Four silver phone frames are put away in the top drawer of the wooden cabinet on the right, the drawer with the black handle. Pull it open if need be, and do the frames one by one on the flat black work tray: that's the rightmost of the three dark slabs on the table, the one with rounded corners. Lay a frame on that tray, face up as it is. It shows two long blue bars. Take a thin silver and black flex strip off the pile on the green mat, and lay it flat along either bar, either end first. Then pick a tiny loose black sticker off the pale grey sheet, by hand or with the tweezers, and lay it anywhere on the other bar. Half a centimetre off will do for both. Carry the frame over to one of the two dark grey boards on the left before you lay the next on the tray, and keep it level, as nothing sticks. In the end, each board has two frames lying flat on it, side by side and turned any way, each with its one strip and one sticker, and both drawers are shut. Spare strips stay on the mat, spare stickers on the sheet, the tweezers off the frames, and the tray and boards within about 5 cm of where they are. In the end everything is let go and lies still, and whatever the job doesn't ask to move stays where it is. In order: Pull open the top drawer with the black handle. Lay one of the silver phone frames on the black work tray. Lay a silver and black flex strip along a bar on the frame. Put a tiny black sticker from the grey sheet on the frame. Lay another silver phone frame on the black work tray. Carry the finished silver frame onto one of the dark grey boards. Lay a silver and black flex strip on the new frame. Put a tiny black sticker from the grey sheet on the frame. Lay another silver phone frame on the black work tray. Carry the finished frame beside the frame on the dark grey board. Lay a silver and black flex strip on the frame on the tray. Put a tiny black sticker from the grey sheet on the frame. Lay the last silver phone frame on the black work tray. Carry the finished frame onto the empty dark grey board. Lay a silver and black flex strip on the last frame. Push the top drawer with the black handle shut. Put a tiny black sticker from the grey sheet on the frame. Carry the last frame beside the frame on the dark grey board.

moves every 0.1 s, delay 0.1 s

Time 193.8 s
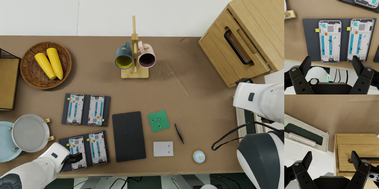C581 R597635268530594517449500586088e603582140 L425690208499600500598501519088e406594094

hold
hold
hold
hold
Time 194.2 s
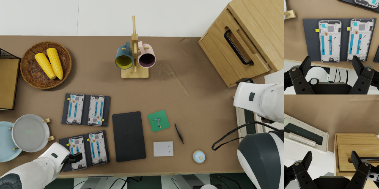C581 R597635268530594517449500586088e603582140 L425690208499600500598501519088e406594094

hold
hold
hold
hold
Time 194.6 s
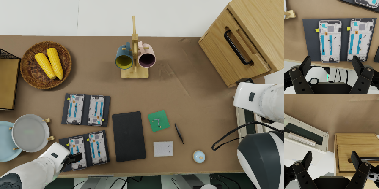C581 R597635268530594517449500586088e603582140 L425690208499600500598501519088e406594094

hold
hold
hold
hold
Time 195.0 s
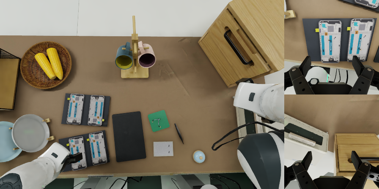C581 R597634268530594517449500586088e603582140 L425690208499600500598501519088e406594094

done
